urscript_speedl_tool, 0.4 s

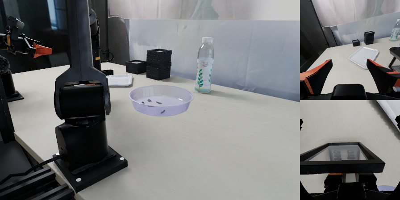R -207 265 755, -1 100 1, 71 1 70, 21. L -444 112 896, 63 21 74, 72 17 -67, 100. Camera 289, 0 36 93, 100 0 0

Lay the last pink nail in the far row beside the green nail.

speedl(in_tool([0.001, -0.001, 0.000, 0.01, -0.01, -0.01]), a=5) # right
rq_move(162) # right
speedl(in_tool([0.000, 0.000, 0.000, 0.00, 0.00, 0.00]), a=5) # left
rq_move(0) # left
